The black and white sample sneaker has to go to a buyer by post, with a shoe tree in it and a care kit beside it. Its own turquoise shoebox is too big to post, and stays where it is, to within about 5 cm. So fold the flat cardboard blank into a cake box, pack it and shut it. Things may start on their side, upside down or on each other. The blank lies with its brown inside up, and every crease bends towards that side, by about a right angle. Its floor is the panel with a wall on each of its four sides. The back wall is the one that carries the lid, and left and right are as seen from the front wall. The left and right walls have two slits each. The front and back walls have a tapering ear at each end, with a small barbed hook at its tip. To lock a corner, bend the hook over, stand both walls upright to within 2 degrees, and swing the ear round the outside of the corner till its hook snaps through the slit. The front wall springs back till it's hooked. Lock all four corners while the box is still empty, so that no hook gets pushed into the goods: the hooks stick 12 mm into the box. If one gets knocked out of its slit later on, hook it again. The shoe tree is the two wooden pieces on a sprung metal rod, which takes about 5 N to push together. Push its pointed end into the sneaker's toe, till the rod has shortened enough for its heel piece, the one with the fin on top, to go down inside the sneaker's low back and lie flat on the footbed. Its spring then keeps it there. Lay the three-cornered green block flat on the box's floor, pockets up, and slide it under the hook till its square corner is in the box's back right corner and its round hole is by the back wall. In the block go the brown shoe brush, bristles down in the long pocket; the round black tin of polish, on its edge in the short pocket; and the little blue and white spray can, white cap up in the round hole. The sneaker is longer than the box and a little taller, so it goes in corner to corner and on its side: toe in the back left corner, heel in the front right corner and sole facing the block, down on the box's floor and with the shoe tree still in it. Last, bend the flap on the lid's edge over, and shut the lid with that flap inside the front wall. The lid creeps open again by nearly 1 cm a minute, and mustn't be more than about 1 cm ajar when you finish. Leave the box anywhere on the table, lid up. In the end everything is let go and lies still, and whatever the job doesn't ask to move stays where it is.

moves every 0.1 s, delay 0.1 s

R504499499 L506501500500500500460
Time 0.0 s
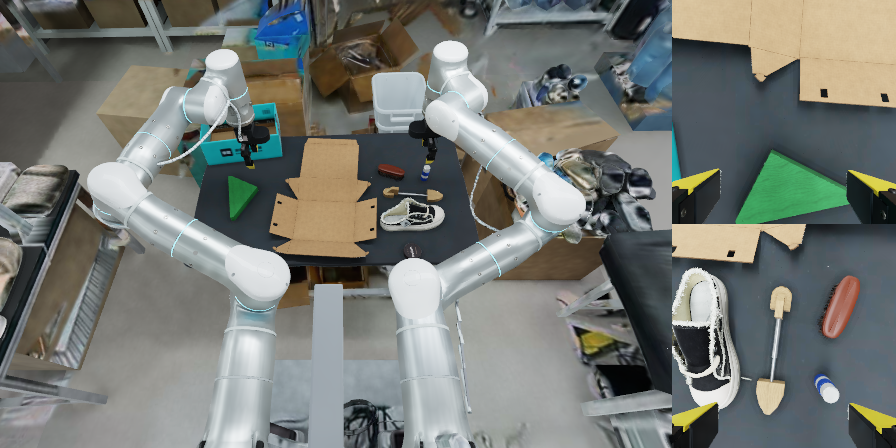C558 R582754494503600500498501600085e632685379 L412757493500600497499497400086e366664378

R509498498 L512502500500500499460
R512497497 L517503499500501499463
R512497498 L519503499500501499482
R512497498 L520503500500502499493
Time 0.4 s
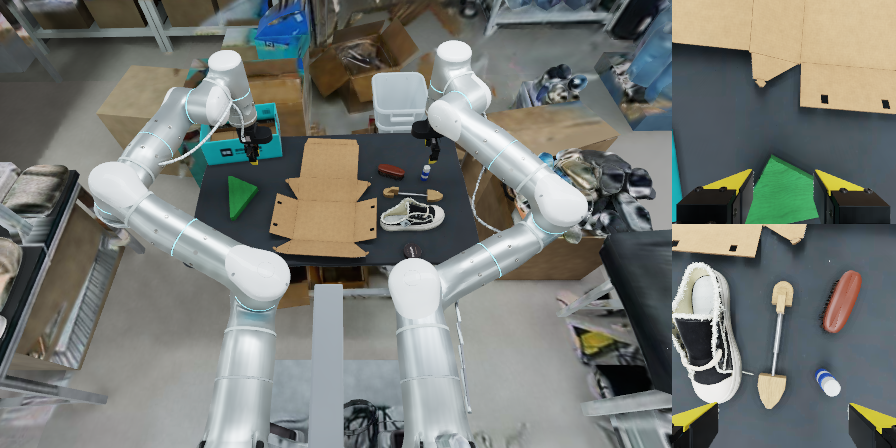C558 R585754493503600500498501600085e633685378 L415758493500600497500497400039e367664379

R512497498 L520503500
R512497498 L520503499
R511497498 L518502499
R512497498500500501500 L518502500
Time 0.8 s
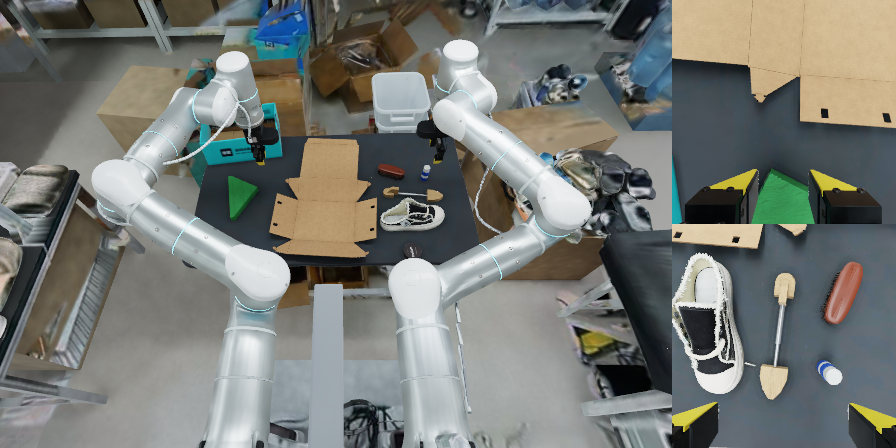C558 R589753492503600499498501600085e634685376 L421759493501600498499498400035e368664381

R512497498 L518502500
R512496498 L519502499500501499500
R512496498501501501500 L519502499
R512497498 L519503500
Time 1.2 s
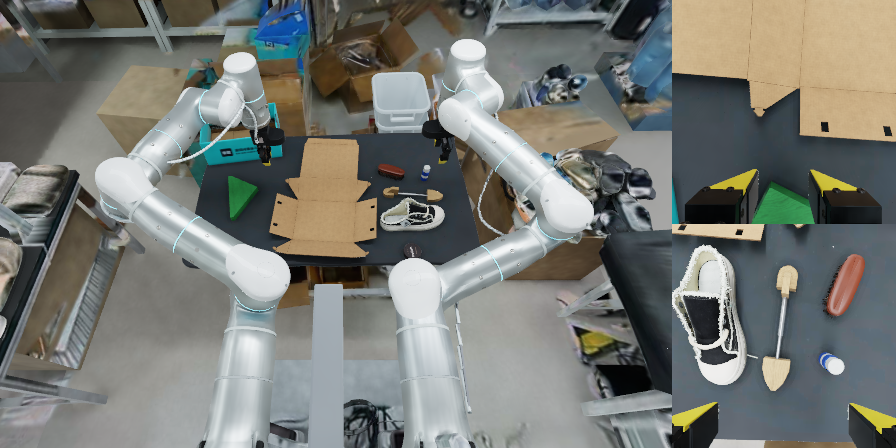C558 R593752491502600499498501600085e635685374 L427760493502600498499498400035e369664383

R512497498 L520503500500502499500
R511497498 L520503499
R511497498 L518502499
R512496498 L518502499500501498500
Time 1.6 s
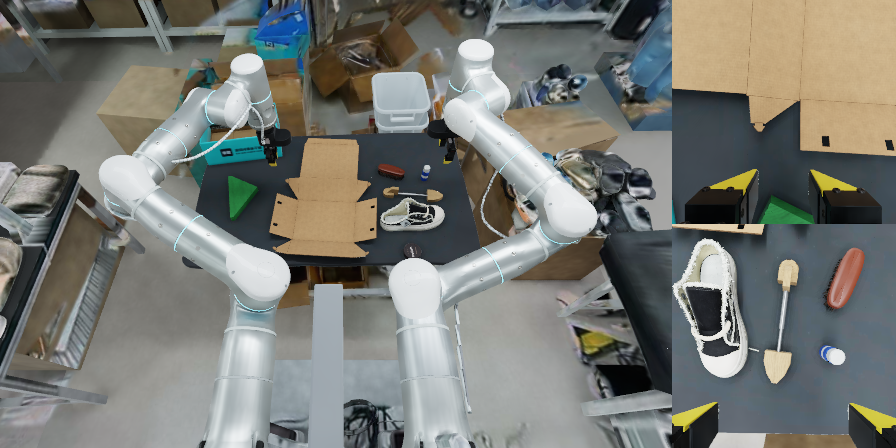C558 R598751490502600500498500600085e636685371 L432761493502600498499498400035e370665385

R513496498 L518502499
R513496498500500501500 L518503499
R512496498 L519503499
R512496498 L520503499
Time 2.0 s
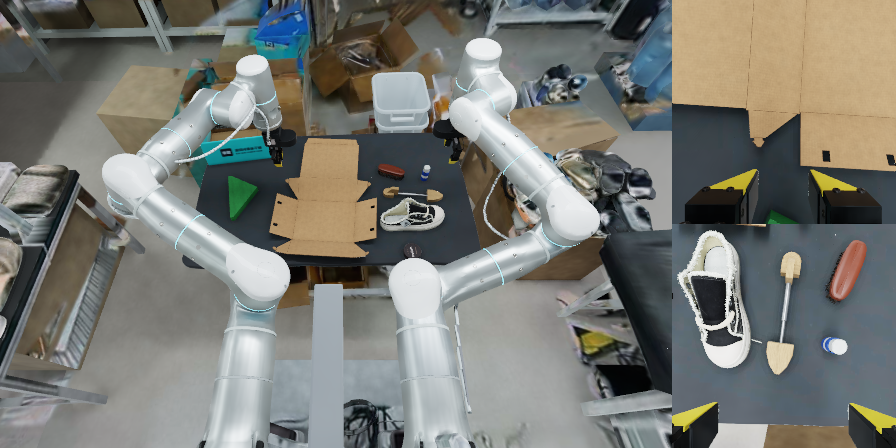C558 R602750489501600500498500600085e636685369 L438762493504600498499498400035e371666387

R512496498 L519502499500502499500
R512497498 L519502499
R511497498500501501500 L518502499
R507498499 L519503499
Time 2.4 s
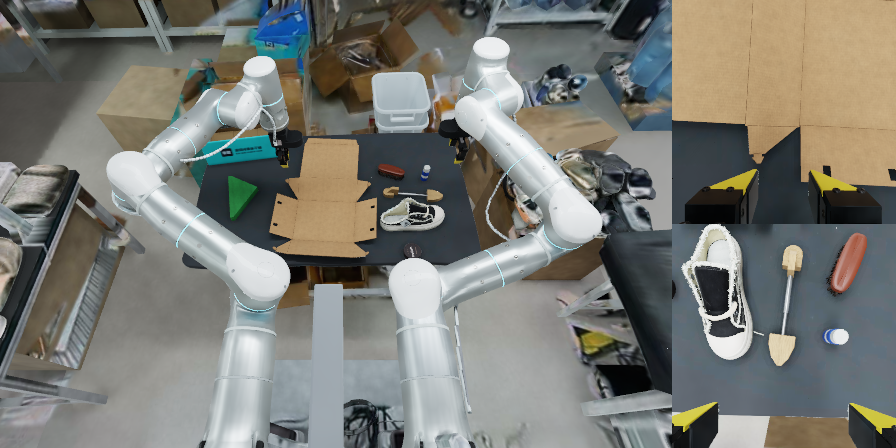C558 R606749488501600500498500600085e637685367 L444763493504600498498498400035e372666389

R503498500 L519503499500501499500
L519503499
L518502499
L519502499499501499500
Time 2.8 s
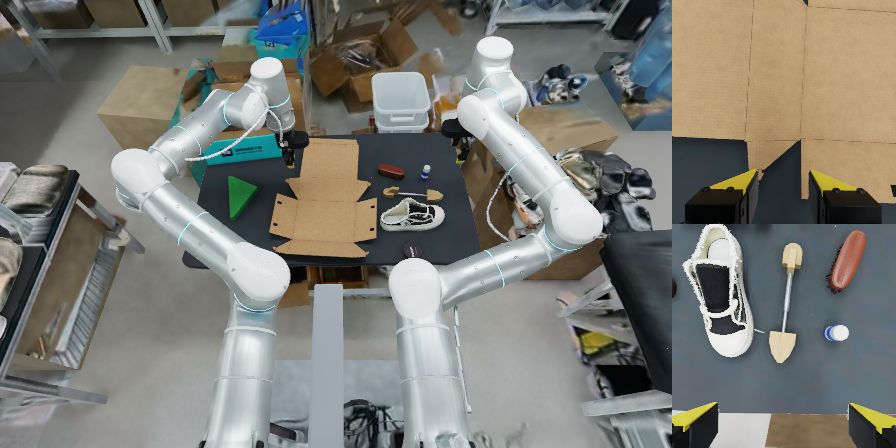C558 R608748488501600500498500600085e637685367 L449764493505600498498498400035e374667391

L519502499
L518503500500501499500
L517502500
L517502499
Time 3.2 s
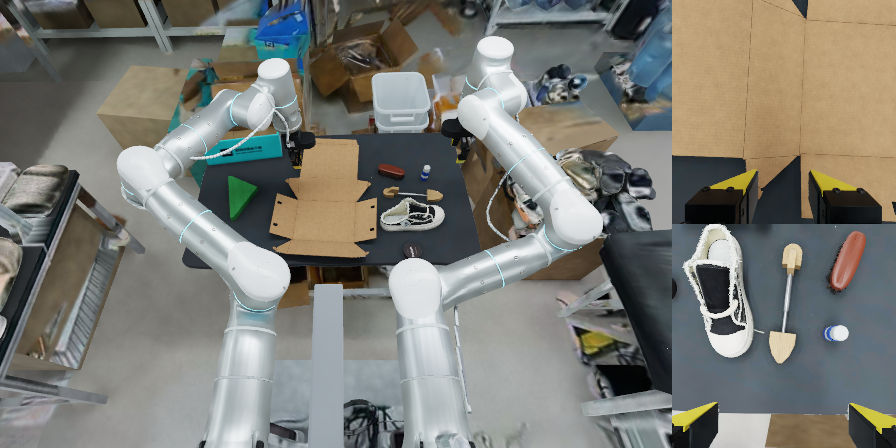C558 R608748488501600500498500600085e637685367 L456765492506600497497497400035e376667395

L518502499500502499500
L519503499
L519503499
L519503499
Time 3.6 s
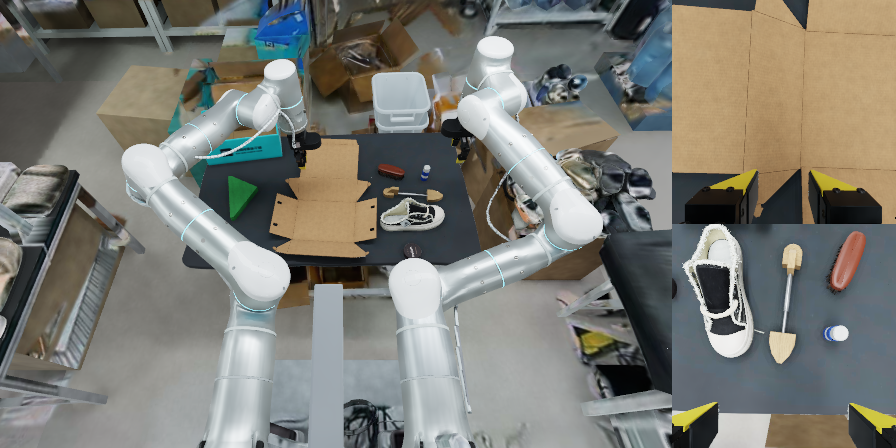C558 R608748488501600500498500600085e637685367 L462766492507600497496498400035e377668397

L518502499500501499500
L518502499
L517502499
L518502499
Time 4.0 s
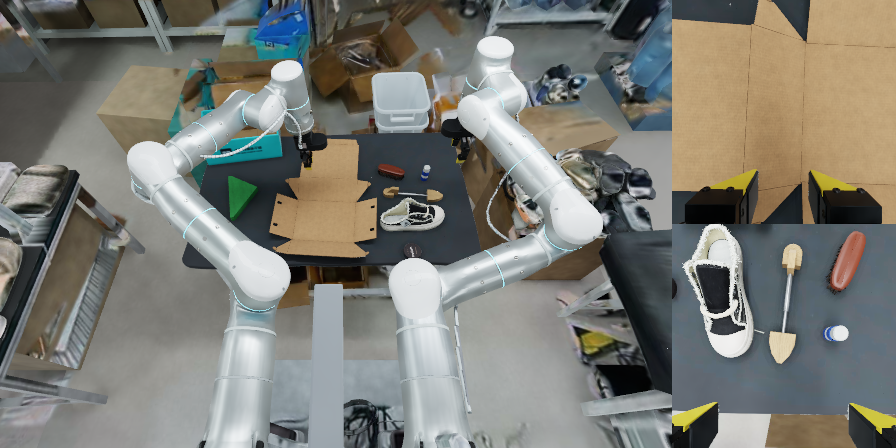C558 R608748488501600500498500600085e637685367 L467767492508600497496498400035e379669399

L518502499500501499500
L518503499
L518503499
L518502499500501499500
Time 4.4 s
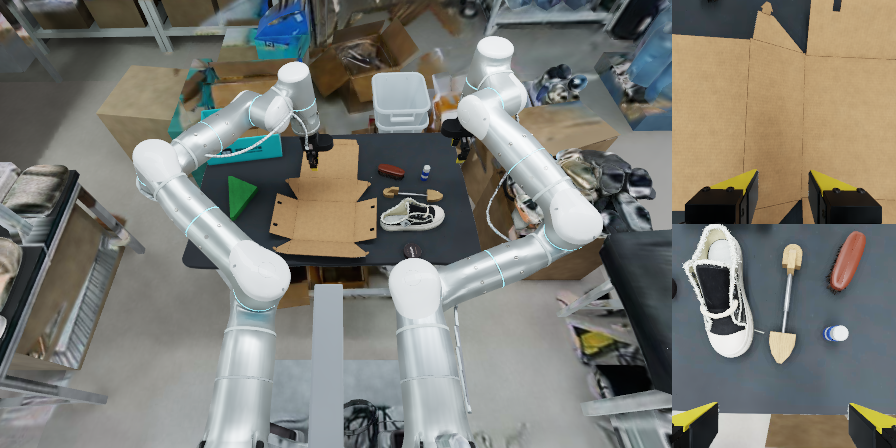C558 R608748488501600500498500600085e637685367 L473768492509600497496498400035e382669402

L518502500
L518502500500501499500
L517502500
L517502500
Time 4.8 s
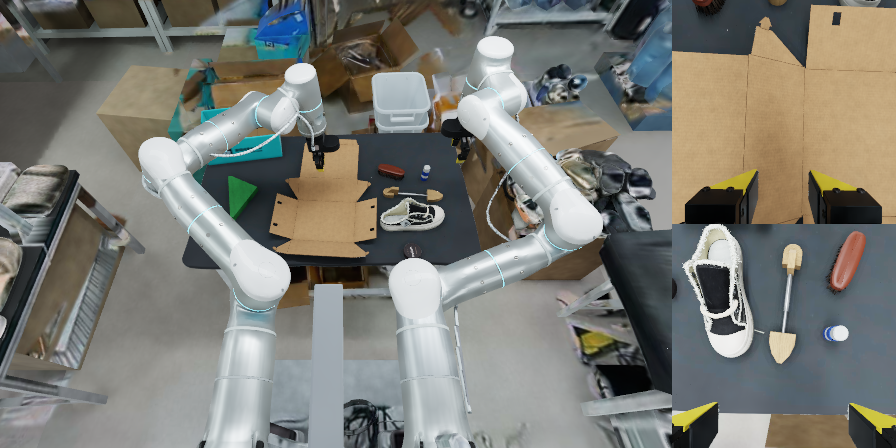C558 R608748488501600500498500600085e637685367 L479769492510599497495498400035e384670405

L517502500500501499500
L518502500
L517502500
L518502500500500499500
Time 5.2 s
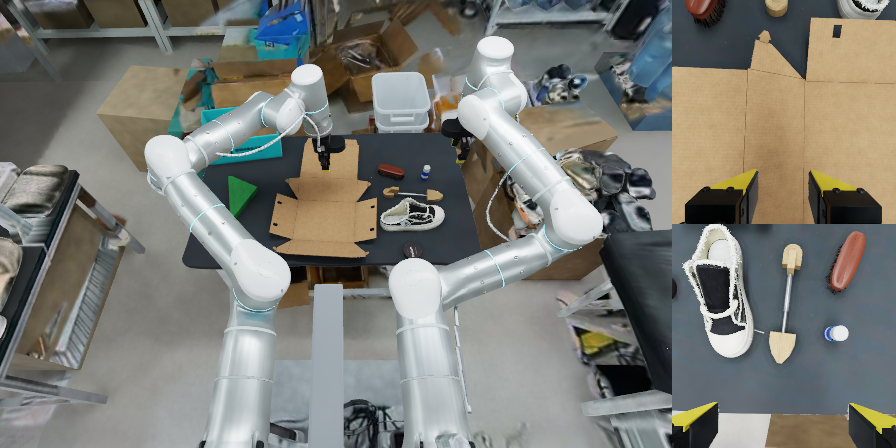C558 R608748488501600500498500600085e637685367 L485770492510599497494498400035e387671408

L518502500
L518503500500501499500
L517502500
L516502500
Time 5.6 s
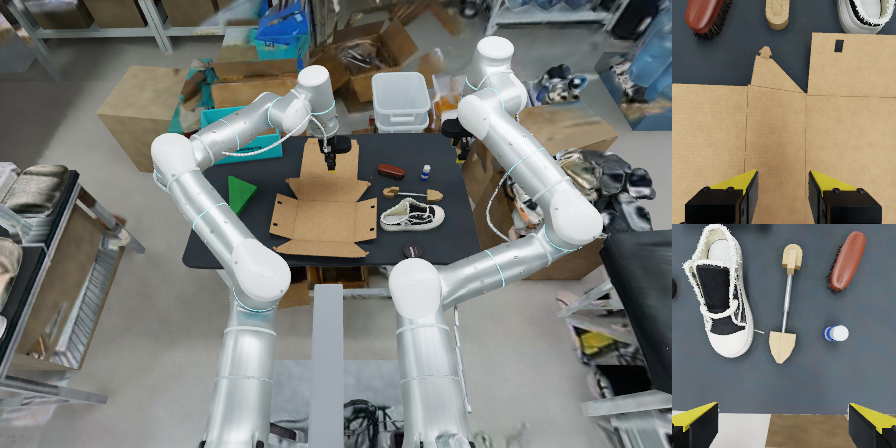C558 R608748488501600500498500600085e637685367 L490770492511599497494498400035e389672410

L517502500500501499500
L518502500
L518502499
L518502500501501499500
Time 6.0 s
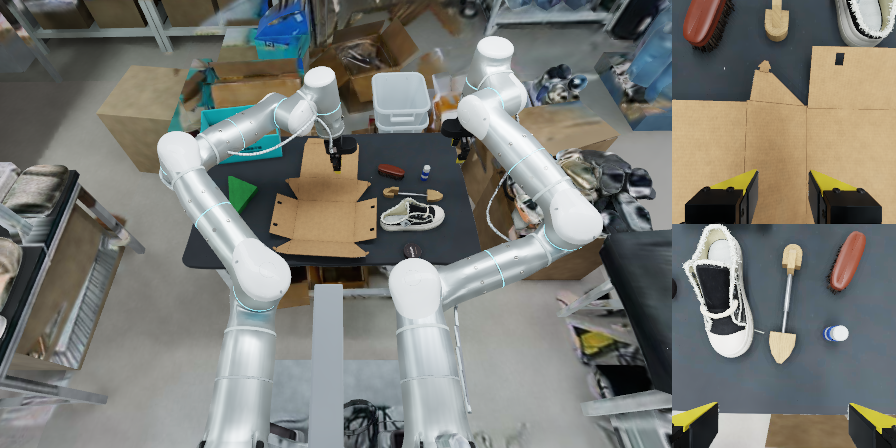C558 R608748488501600500498500600085e637685367 L497772492512599497494498400035e392673413

L518502500
L517503499
L517503499500501499500
L516503500
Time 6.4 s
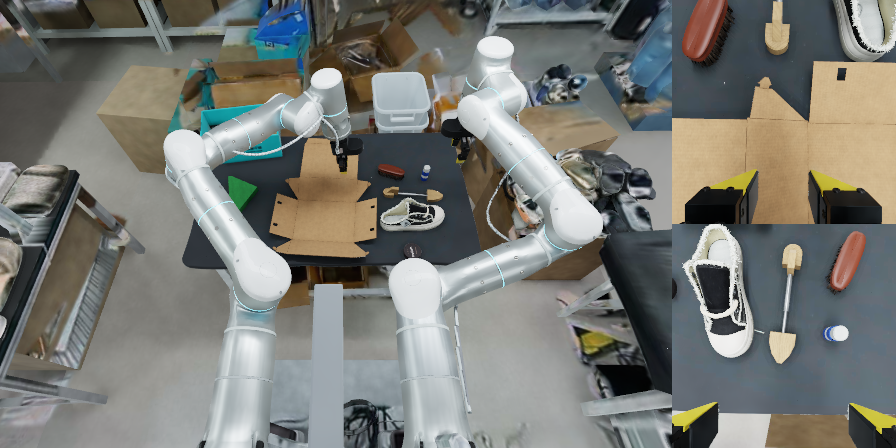C558 R608748488501600500498500600085e637685367 L503772491513599498493498400035e395674415

L516503500
L517502500
L518502500500501499500
L518502500
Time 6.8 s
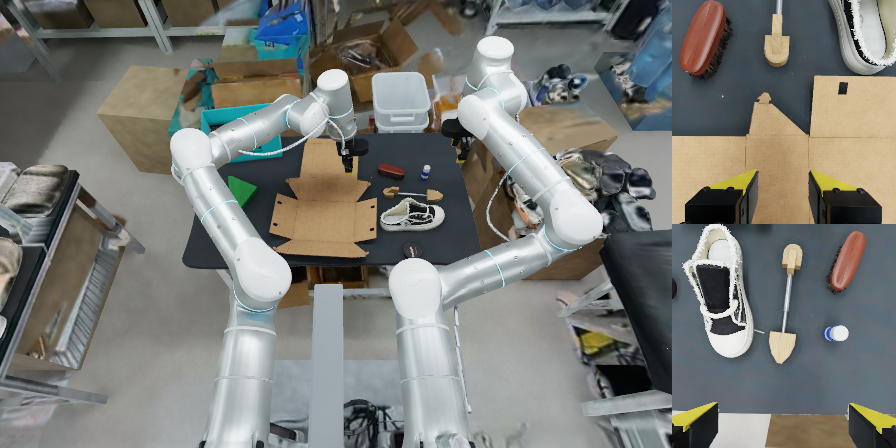C558 R608748488501600500498500600085e637685367 L508773491514599497493498400035e399675417

L517503500
L518502500500501499500
L517502500
L516502500
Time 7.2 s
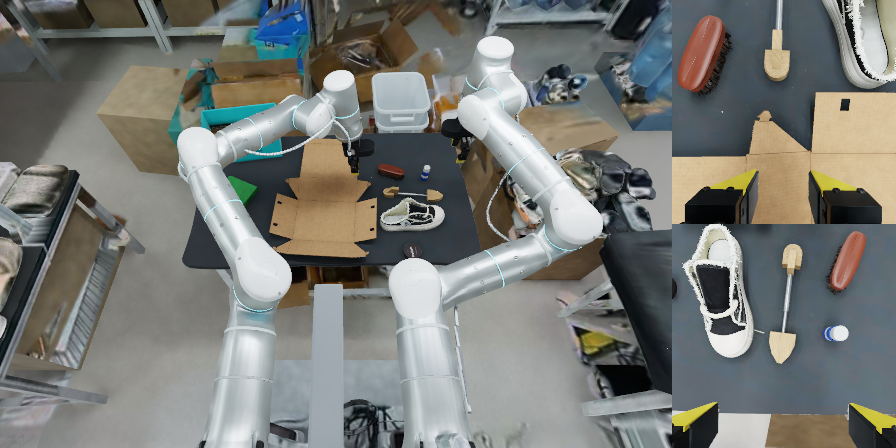C558 R608748488501600500498500600085e637685367 L514774491515599497492498400035e402676420

L517503500
L518503500500500499500
L518503499
L517502499500501499500
